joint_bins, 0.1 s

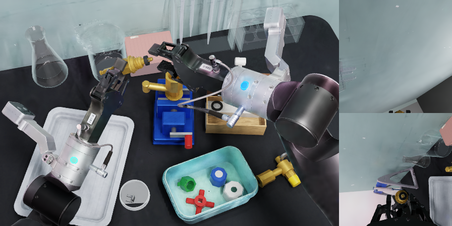R joints 25 12 -15 -106 116 22 -52, 543 1 300, 70 65 -30, -12 -31 -94, 33. L joints -30 26 47 -69 -123 12 -47, 559 70 268, 66 -56 49, -39 29 87, 24. Camera 98 59 852, 52 -8 -85, -15 -99 0

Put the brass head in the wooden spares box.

119 124 127 129 124 125 139 140 131 128 128 127 134 117 127 37
